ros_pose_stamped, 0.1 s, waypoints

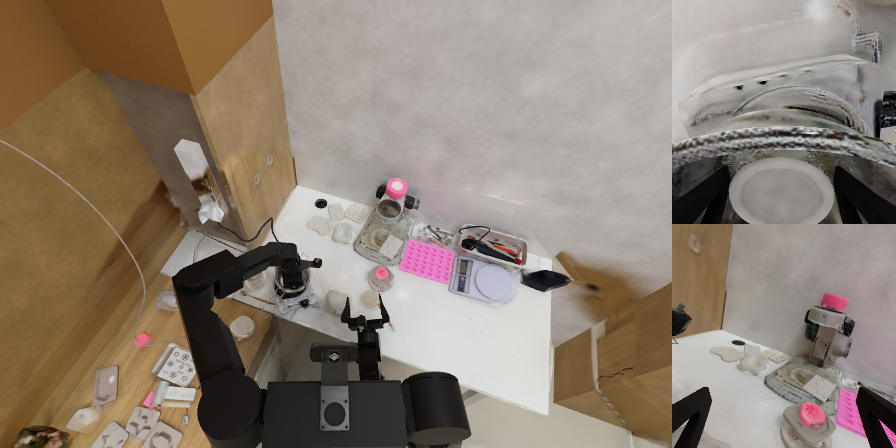R 356 -100 183, 99 3 14, -1 -97 24, 98. L 479 139 84, -1 1 -100, -99 -16 1, 70. Camera -99 7 1268, 57 -2 -82, -2 -100 1
right_pose: {position: {x: 0.3562, y: -0.1001, z: 0.1830}, orientation: {x: 0.650, y: 0.088, z: 0.750, w: 0.082}}
right_gripper: {position: 0.0985}
left_pose: {position: {x: 0.4789, y: 0.1392, z: 0.0839}, orientation: {x: 0.762, y: -0.647, z: -0.005, w: 0.001}}
left_gripper: {position: 0.0701}

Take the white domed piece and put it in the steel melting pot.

right_pose: {position: {x: 0.3561, y: -0.0996, z: 0.1826}, orientation: {x: 0.652, y: 0.091, z: 0.748, w: 0.084}}
right_gripper: {position: 0.0998}
left_pose: {position: {x: 0.4818, y: 0.1374, z: 0.1109}, orientation: {x: 0.762, y: -0.648, z: 0.002, w: -0.001}}
left_gripper: {position: 0.0692}
